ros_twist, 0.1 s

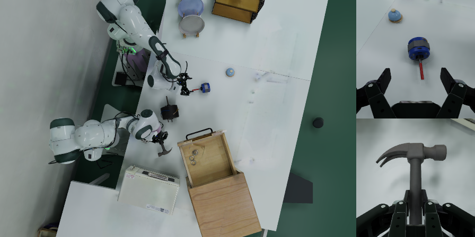R 410 -307 66, 31 -47 -83, -83 -55 0, 21. L 520 124 129, 70 25 -67, 33 -95 -1, 87. Camera 503 -193 1554, -1 5 -100, 97 25 0

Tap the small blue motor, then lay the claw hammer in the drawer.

right_twist: {linear: {x: 0.000, y: 0.000, z: 0.000}, angular: {x: 0.00, y: 0.00, z: 0.00}}
right_gripper: {position: 0.000}
left_twist: {linear: {x: 0.078, y: 0.022, z: -0.049}, angular: {x: -0.06, y: 0.08, z: 0.17}}
left_gripper: {position: 0.088}
